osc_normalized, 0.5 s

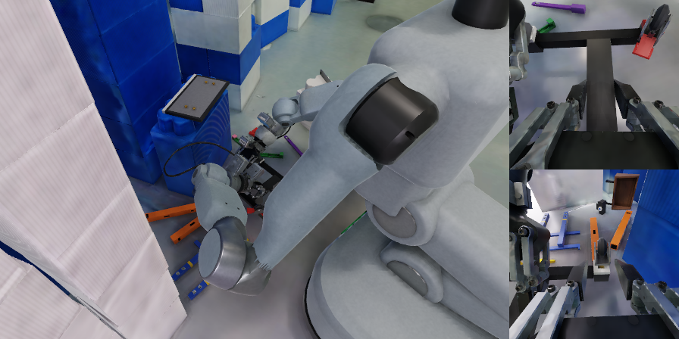R 466 130 131, 1 85 -53, 100 -1 0, 38. L 365 67 104, 0 -71 -71, -100 0 0, 34. Camera -143 566 1000, 50 -44 -75, -66 -75 0

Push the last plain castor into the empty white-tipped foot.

[0.002, 0.026, -0.017, 0.006, -0.004, 0.006, 1.00, 0.001, 0.002, -0.001, 0.000, 0.000, 0.000, 1.00]
